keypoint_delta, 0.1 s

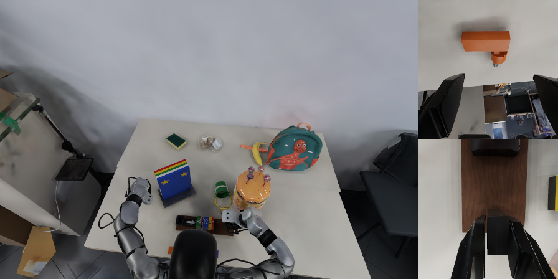R 124 999 323, -42 91 4, 9 0 100, 14. L -363 977 427, -53 85 -6, -8 -11 -99, 67. Camera 1030, 2 77 64, 100 -3 0

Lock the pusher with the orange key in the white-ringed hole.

R500500500501500514499500486 L502506501500499497501500506
